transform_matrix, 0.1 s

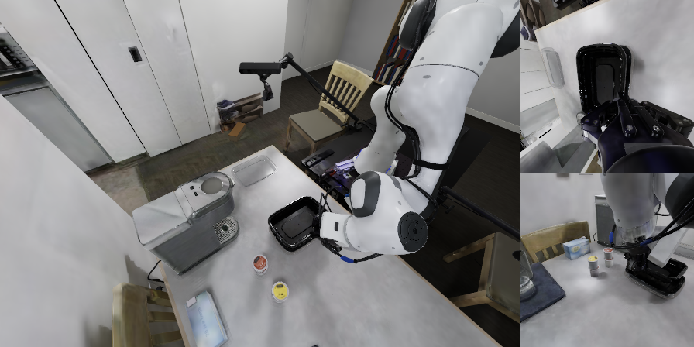R 505 70 110, -2 -47 -88, 8 88 -47, 9. Camera 822 175 746, -40 -52 -75, -79 61 0
matrix: -0.997 0.080 -0.023 0.505 0.081 0.881 -0.465 0.070 -0.017 -0.465 -0.885 0.110; gripper: 0.009

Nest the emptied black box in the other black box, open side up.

matrix: -0.996 0.076 -0.047 0.497 0.090 0.874 -0.478 0.072 0.005 -0.481 -0.877 0.113; gripper: 0.000
